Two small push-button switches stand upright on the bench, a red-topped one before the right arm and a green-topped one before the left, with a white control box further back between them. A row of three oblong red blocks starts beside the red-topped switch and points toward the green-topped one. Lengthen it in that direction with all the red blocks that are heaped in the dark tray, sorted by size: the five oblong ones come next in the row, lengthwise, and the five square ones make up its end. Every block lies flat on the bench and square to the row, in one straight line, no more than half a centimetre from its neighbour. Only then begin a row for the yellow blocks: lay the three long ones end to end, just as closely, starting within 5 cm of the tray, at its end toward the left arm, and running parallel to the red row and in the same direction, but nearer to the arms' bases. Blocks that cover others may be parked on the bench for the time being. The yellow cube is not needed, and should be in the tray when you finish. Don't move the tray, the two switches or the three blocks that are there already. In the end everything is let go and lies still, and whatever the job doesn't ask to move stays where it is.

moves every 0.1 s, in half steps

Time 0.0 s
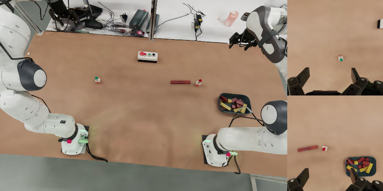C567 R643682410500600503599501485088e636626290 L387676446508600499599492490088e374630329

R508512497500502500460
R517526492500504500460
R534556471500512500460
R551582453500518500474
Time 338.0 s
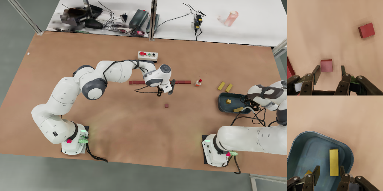C567 R700773351500600500529500404048e648626284 L536787382501600497471497404047e431673347

L497516521507500503500
L500514520507500503500
L500514520507500503500
L500514520507500503500
L500514520507500503500
L500514520507500503500
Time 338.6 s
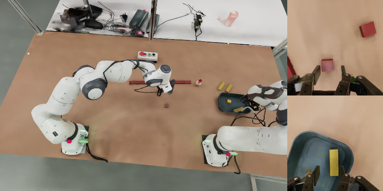C567 R700773351500600500529500404048e648626284 L536788383500600498470498405047e431673347

L502514516505500502500
L504512511
L504510506
L504508502
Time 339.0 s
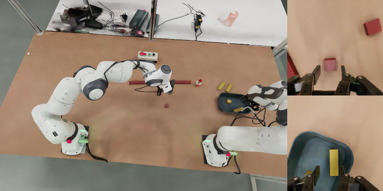C567 R700773351500600500529500404048e648626284 L536789385500600500469499405047e432674347

L502504501
hold
hold
hold
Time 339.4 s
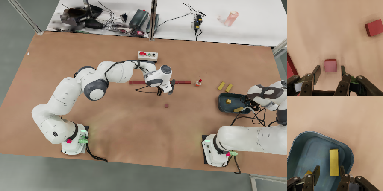C567 R700773351500600500529500404048e648626284 L537790385500600500470500405047e432675347

hold
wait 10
L502504501500498500500
L504512502500496500500
L505522504
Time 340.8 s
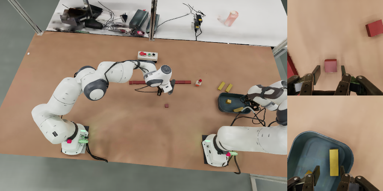C567 R700773351500600500529500404048e648626284 L536790385500600500471500404047e432675347

L504532506500494500500
L504534506
L506532507
L506522507
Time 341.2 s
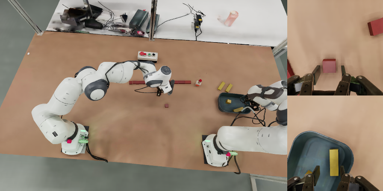C567 R700773351500600500529500404048e648626284 L535792385498600499473499404047e433676347

L505512504
L507508505
L508508506
L508508506
L508508506
L508508506
L508508506
L507508505
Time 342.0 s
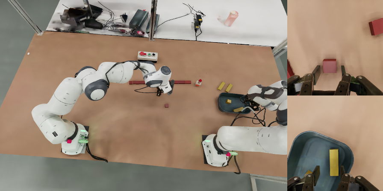C567 R700773351500600500529500404048e648626284 L535793385499600499473499404047e433676348

L505508502
L504508500
L503506499
hold
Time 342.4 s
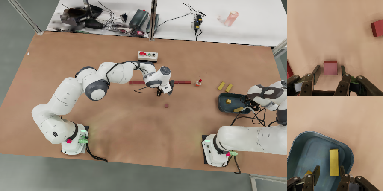C567 R700773351500600500529500404048e648626284 L536794385500600500473499404047e433677348

hold
hold
hold
L500498500500500500460
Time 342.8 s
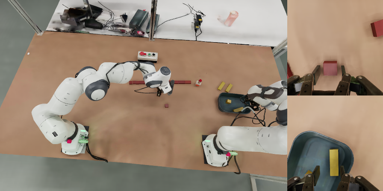C567 R700773351500600500529500404048e648626284 L536794385500600500473499404047e433677348

L500498500500500500460
L500498500500500500460
L498500499500500500470
L496500498500500500473
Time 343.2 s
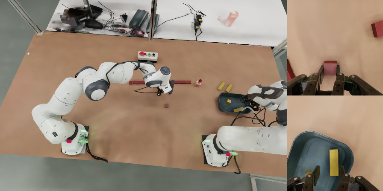C567 R700773351500600500529500404048e648626284 L536794386500600500473500404027e433677348

L496500498500500500473
L496500498500500500473
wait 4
L493484497
L490466493
L482440496
L476416500500498500490
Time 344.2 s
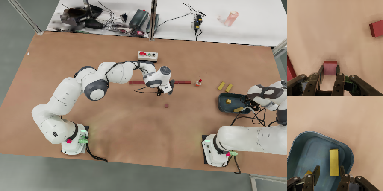C567 R700773351500600500529500404048e648626284 L536791386500600501473501404027e432674347

L443416514497494501490
L411424524497492503490
L361446533494486504490
L329464536493482501490
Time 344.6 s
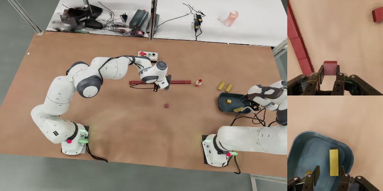C567 R700773351500600500529500404048e648626284 L525782393499600504477503403027e424664347

L308478534492478499490
L298484532491476496490
L297488529493476497490
L302488529493476497490
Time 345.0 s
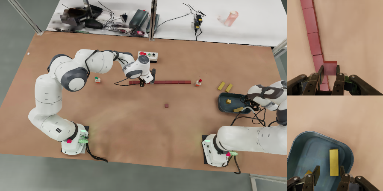C567 R700773351500600500529500404048e648626284 L496782402499600502490502401027e410652349

L309492527495480498490
L317498529495482498490
L347510525495488496490
L376518520495492496490
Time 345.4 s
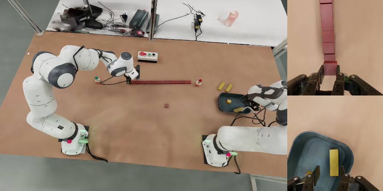C567 R700773351500600500529500404048e648626284 L469785408498600501501501400027e398645348

L426530514496498494490
L464538508495500496490
L494532504497504497490
L510528502497504497490
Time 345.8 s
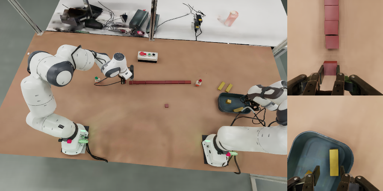C567 R700773351500600500529500404048e648626284 L460790410498600501504501400027e396645349

L513516501497506497490
L509506500499506497490
L508500501499506497490
L507498503499506497490
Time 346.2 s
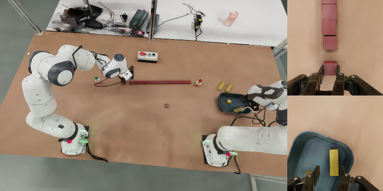C567 R700773351500600500529500404048e648626284 L460792409499600500504500400027e396646350

L507496503499506497490
L507496505499506497490
L508496506499506497490
L508496506499506497490
L507496505
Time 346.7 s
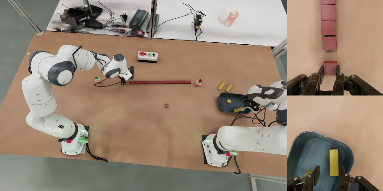C567 R700773351500600500529500404048e648626284 L460792409499600500502500400027e396646350

L507496505
L505496504
L505496504
L503498503
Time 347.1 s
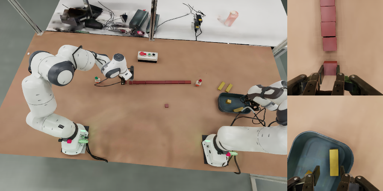C567 R700773351500600500529500404048e648626284 L460792409500600500501500400027e396646350

hold
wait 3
L504502500
L507504499
L516506498500498500490
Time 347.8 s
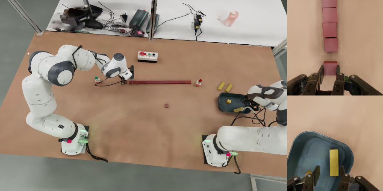C567 R700773351500600500529500404048e648626284 L461791410500600500501500400027e396646350

L523508497
L528510497500496500490
L530512496
L527512494
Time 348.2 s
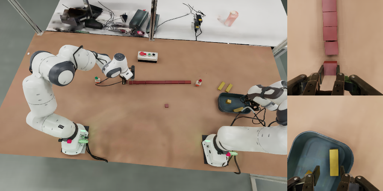C567 R700773351500600500529500404048e648626284 L463791410501600500501500400027e397646350

L522512494499494502490
L517510496499494502490
L514508497499494502490
L512508497499494502490
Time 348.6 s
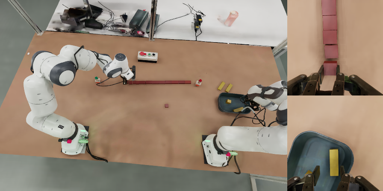C567 R700773351500600500529500404048e648626284 L464792410501600500501500400027e397647351

L511508496499494502490
L511508494499494502490
L511506494499494502490
L511506494499494502490
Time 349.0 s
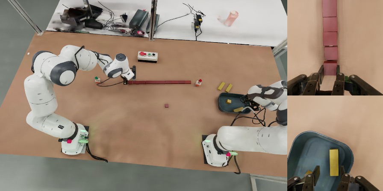C567 R700773351500600500529500404048e648626284 L466792409501600500502500400027e398647351

L506504496
hold
hold
L496500505
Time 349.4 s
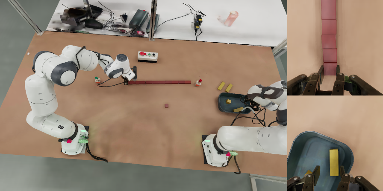C567 R700773351500600500529500404048e648626284 L466793409501600499504499400027e398648351

L497500503
hold
hold
hold
hold
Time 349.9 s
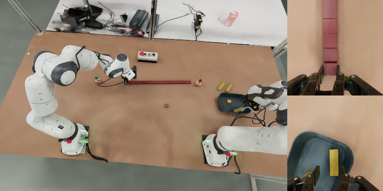C567 R700773351500600500529500404048e648626284 L466793409501600499504499400027e398648351

L500500500502502501520
L500500500502502501520
L500500500500502500520
L499500502500500500513
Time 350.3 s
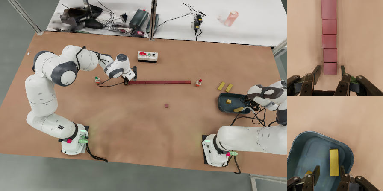C567 R700773351500600500529500404048e648626284 L466793409501600500504500400047e399648351

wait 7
L495486498
L492472494
L498446490
L505422485
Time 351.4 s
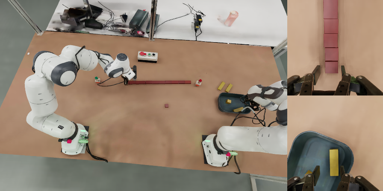C567 R700773351500600500529500404048e648626284 L466791410500600500504500400047e398647350

L541416466
L573422447
L609442421
L635460402
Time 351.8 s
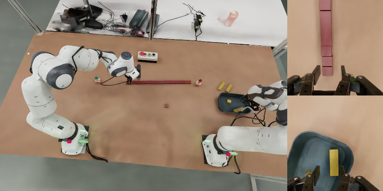C567 R700773351500600500529500404048e648626284 L476781404500600501503501400047e400644346

L650478391
L656490389
L658502394496500500500
L658510399
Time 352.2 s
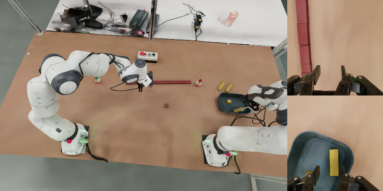C567 R700773351500600500529500404048e648626284 L498778387500600501503501400047e409646342

L657514405
L660514409
L659514411
L661514411
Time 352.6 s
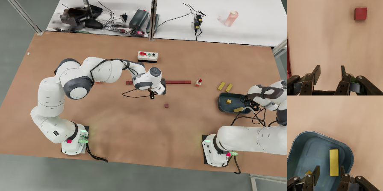C567 R700773351500600500529500404048e648626284 L521779372500600499503499400047e421654340

L655518415
L651522420
L628530436
L609534452
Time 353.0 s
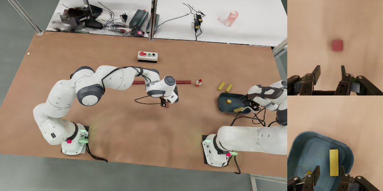C567 R700773351500600500529500404048e648626284 L541782359500600499503499400047e433665337

L585542472
L567546488
L545540498
L530530502
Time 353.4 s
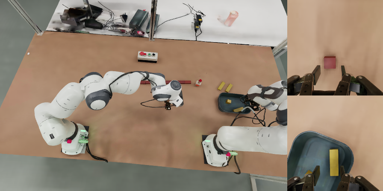C567 R700773351500600500529500404048e648626284 L549789355499600498503498400047e440674336

L514514502
L504498502
L502492501
L503490499
L503490499
L503490499
L503490499
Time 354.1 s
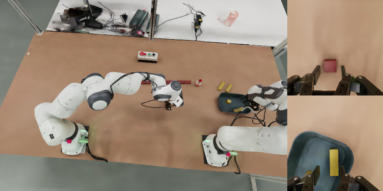C567 R700773351500600500529500404048e648626284 L549791356499600498504498400047e440676336

L503490499
L502490496
L501492498
L498496499
